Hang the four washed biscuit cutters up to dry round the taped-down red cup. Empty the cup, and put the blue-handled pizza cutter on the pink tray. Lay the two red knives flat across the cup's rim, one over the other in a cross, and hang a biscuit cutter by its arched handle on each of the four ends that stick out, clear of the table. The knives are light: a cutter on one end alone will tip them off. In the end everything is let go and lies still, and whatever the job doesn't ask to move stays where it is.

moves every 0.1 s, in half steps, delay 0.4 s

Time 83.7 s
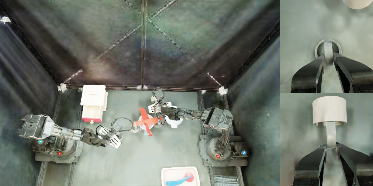C563 R534801379490586550598498522013 L470792326532587538576500435010

R504448514 L489452496
R507430519 L487434494
R507424519 L493426489
R505450512 L499450489
R502474507 L505474491
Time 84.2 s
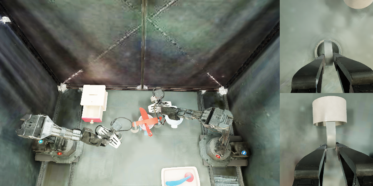C563 R534799380490586549597498523013 L469791326531587538576501435010

R499492502 L508490494
R500494500 L510494495
R497494501 L510492495
R499496502 L508494496
L504498499
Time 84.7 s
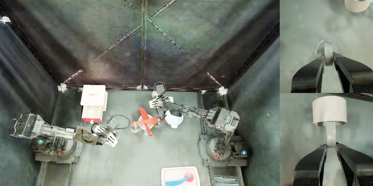C563 R535789383490586549598499522013 L466781325530587538577501436010

hold
hold
hold
R521484488489508507490
R544468474479516512490
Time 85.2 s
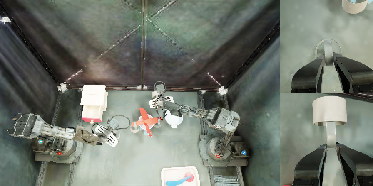C563 R535789383490586550598499522013 L467780325531587538576501436010

R545474476480516510490
R551476472477518512490
R556476463471520514490
R545480470476516509490
R548480467474518511490
R552480455471520514490
R542486465476516509490
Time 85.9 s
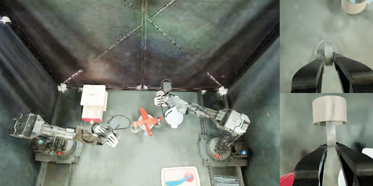C563 R542781379486591540599510512013 L467780325531587538576501435010

R539486456474518511490
R536488440469518513490
R528492452476514509490
R523494446474516509490
R520494431469518511490
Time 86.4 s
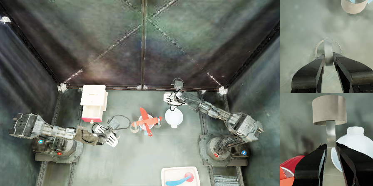C563 R552773373480594526598522495013 L467781325531587538576501435010

R516496442474516509490
R519496441474518511490
R522496431469520513490
R516498442472516510490
R515498440472518510490
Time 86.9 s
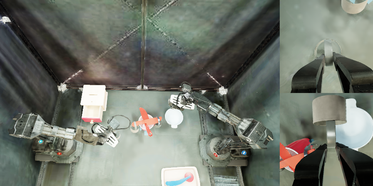C563 R557768362473595513593530479013 L467781325531587538576501435010

R514496427467520511490
R512500441472516508490
R503506438470516509490
R496510427465520512490
R483514415460524515490
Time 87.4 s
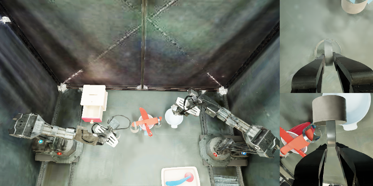C563 R561763349463593501586535462013 L467781325531587538576501435010

R471518411459522517490
R475520433470514509490
R475520440474512509490 L499498529500508500491
R474522437472514508490 L499496558499516502491
R472522437470514507490 L496496572497512501491
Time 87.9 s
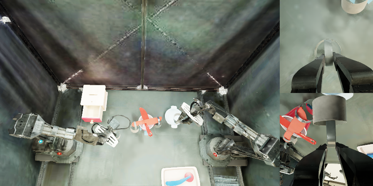C563 R560760335451586489573535442013 L467781325531587538576501435010

R470526436470514509490 L501498578496510501491
R468526435467516511490 L510498576496512501491
R470526440470514507490 L518496571496512499491
R468530448471514506490 L526494571496510499491
R464534453470516507490 L532494571496512499491
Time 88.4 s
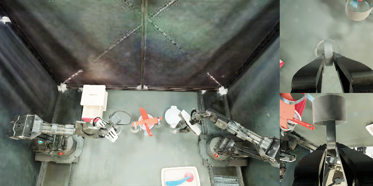C563 R555761323440578482562532428013 L468780333533588534569502428010

R463538457471516506490 L534492571496512499491
R463542465472514504490 L538492573496512499491
R461546471474512502490 L542492574496514499491
R462546475474514502490 L544492574496514499491
R465548477477512501490 L546490575496512499491
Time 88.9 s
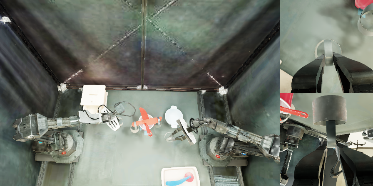C563 R547762312428566477549525417013 L472779348535589528558503419010

R469546478477512499490 L551488572496512499491
R472546481477510499490 L553488571496514499491
R484540484482508497490 L536490547496508499491
R484540484483508495490 L538488545496508499491
R481542481482508497490 L550486549498512499491
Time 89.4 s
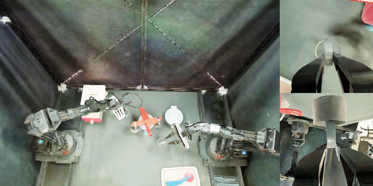C563 R538766308421556476540517410013 L481779363537590522546503411010

R479544479482506497490 L554484555499514497491
R481544488482508497490 L556484543499512497491
R482542492482508497490 L552484529497510497491
R485538495484506497490 L547484517499510497491
R492536493487504496490 L532484510499506497491
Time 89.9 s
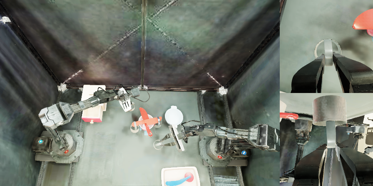C563 R533769306417550476533511406013 L491778374537592516535502406010

R494532500489502495490 L524484497
R496530507492500493490 L523484486
R495528511494500494490 L521484481499502496491
R494524513494502494490 L519484481
R492524512494502494490 L517482485
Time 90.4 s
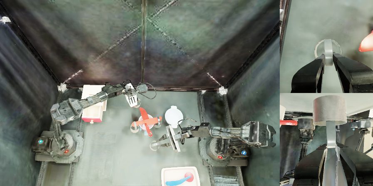C563 R528772306414545477529505404013 L500778380537592511528501404010

R492522512494500494490 L517484486
R494522513493500496490 L517482486
R495522509493500496490 L511484491499500496491
R497522501494500494490 L511484493
R501522498495500494490 L507482498
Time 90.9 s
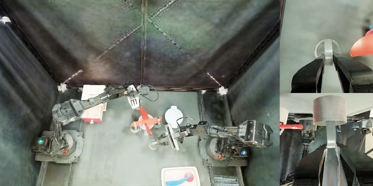C563 R527773309414545476529504404012 L503778376537592510526500403010

R501522496495500494490 L504484499
R501522496495500494490 L504482499
R501522496495500494490 L504482499
R501516496495500494490 L504484501
R501510496 L504486501
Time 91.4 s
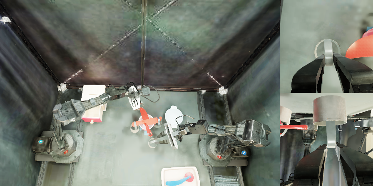C563 R526773311414545476528503404012 L504778375537593510525500403010

R501506496 L502486501
R501504498 L499488502
L500492500
L499496502
hold
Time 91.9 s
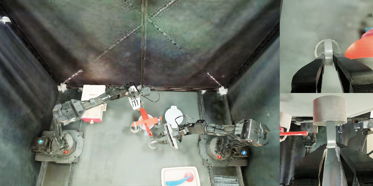C563 R526775311415546475528500404013 L505778374537592509526499403010

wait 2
R492500512 L506498487
R483500526501500503490 L512496474499496497491
R479498542 L516496461
R478496550 L517502451
R480496550 L512506449
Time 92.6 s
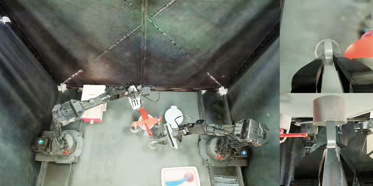C563 R526776310415547475528500404013 L505777374538592510526500403010

R483494549 L508508454
R487498542 L506512462
R488500538 L503516470
R491504529 L501520477
R493508521 L497524482
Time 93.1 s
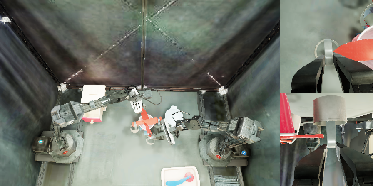C563 R522776318415547474529500404013 L509775368540591511527499404010

R496504513 L495520488
R497498510 L497514491
R498496508 L497510491
R499494510 L496510492
R500496508501502503514 L496510492499500502517
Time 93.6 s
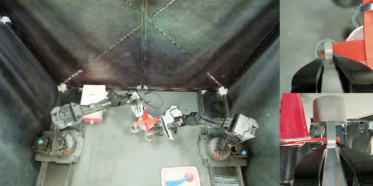C563 R521778323415547474529499404013 L510777363540591511527499404010

R500496508501502503514 L496510492499500502517
R498496508502502501511 L497508495499500502514
R499498504 L499506496
L499504497
L498504499
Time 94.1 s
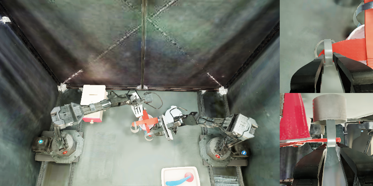C563 R521778324415546474529500404019 L509777363540591511528499404017

hold
R518476503 L492472498
R535454509 L485444495
R543426511 L484408497
R542414505 L487386502
R533398494502498501537 L490374512501500498537
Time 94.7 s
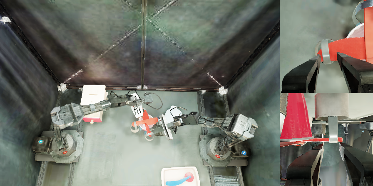C563 R521778324415546475528500404025 L509778362539591510528499404025

R524386489504498501537 L492366518501500498537
R513422492504498501524 L494408519501498498525
R506464495506498502506 L495452515501498496507
R500492500 L499482510
L500490508
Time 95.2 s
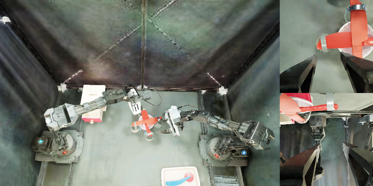C563 R528760326415546476527498404047 L506759361538592509526499404046

L501490509
L501490509
L500490508
L500494506
L501496504
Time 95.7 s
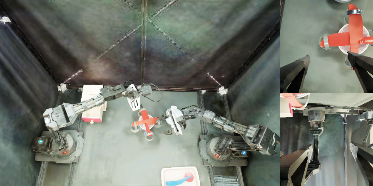C563 R529753325415546476528501404061 L505751362539592509527499404061

hold
hold
hold
hold
hold
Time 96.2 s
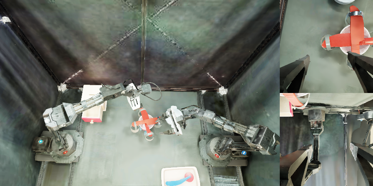C563 R529753325414546476528501404061 L505750363540591510528499404061

hold
hold
hold
hold
hold
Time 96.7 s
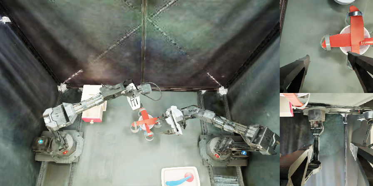C563 R529753325414546476528501404061 L505750363540591510528499404061

hold
hold
hold
hold
hold
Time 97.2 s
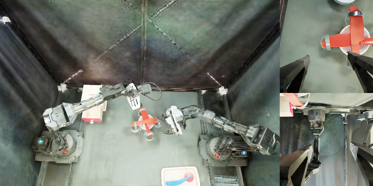C563 R529753325414546476528501404061 L505750363540591510528499404061

done
